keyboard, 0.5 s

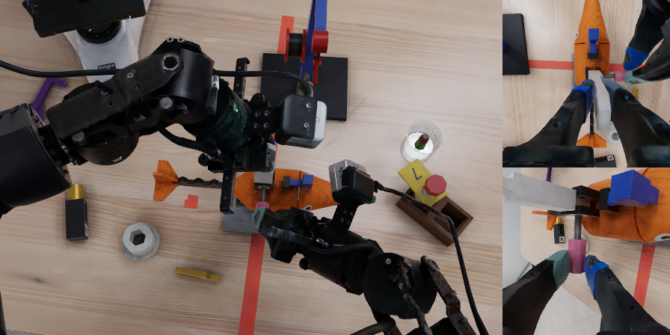R 18 764 190, -65 59 49, 67 75 -2, 15. L 17 696 239, 41 91 -4, -9 0 -100, 6. Camera 910, 0 95 32, 100 0 0

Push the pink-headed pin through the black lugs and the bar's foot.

R> w12 x15 L> s1 x6
